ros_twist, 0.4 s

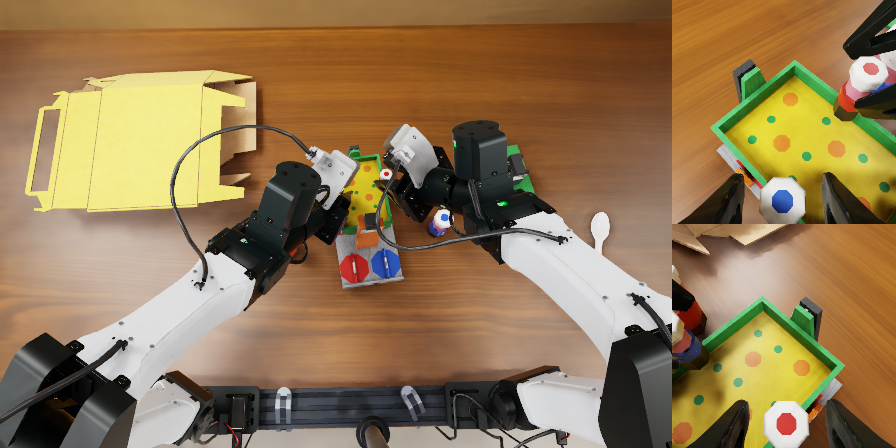R 357 -63 130, 48 62 -62, 79 -61 0, 40. L 334 19 131, 63 -48 -61, -60 -80 -1, 39. Camera 61 29 791, 31 -1 -95, -2 -100 0

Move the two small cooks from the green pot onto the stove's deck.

right_twist: {linear: {x: 0.000, y: 0.000, z: 0.000}, angular: {x: 0.00, y: 0.00, z: 0.00}}
right_gripper: {position: 0.016}
left_twist: {linear: {x: 0.003, y: -0.001, z: 0.001}, angular: {x: 0.02, y: 0.00, z: 0.00}}
left_gripper: {position: 0.015}
